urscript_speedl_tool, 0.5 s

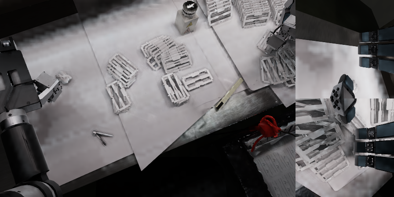R 410 511 351, 12 99 -11, -72 1 -69, 27, tips -109 -68 129, -100 -100 127, -74 -117 127, -52 -136 121. L -297 459 174, -25 97 -5, -88 -21 42, 43, tips -109 64 132, -109 113 132, -84 132 132, -61 151 125. Camera 547, 0 96 29, 100 0 0

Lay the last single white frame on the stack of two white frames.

speedl(in_tool([0.000, 0.000, 0.000, 0.00, 0.00, 0.00]), a=5) # right
rq_move(196) # right
set_thumb([0.000, 0.000, 0.000]) # right
set_index([0.000, 0.000, 0.000]) # right
set_middle([0.000, 0.000, 0.000]) # right
set_ring([0.000, 0.000, 0.000]) # right
speedl(in_tool([0.038, -0.231, 0.024, -0.46, -0.11, 0.28]), a=5) # left
rq_move(161) # left
set_thumb([0.000, 0.000, 0.000]) # left
set_index([0.000, 0.000, 0.000]) # left
set_middle([0.000, 0.000, 0.000]) # left
set_ring([0.000, 0.000, 0.000]) # left
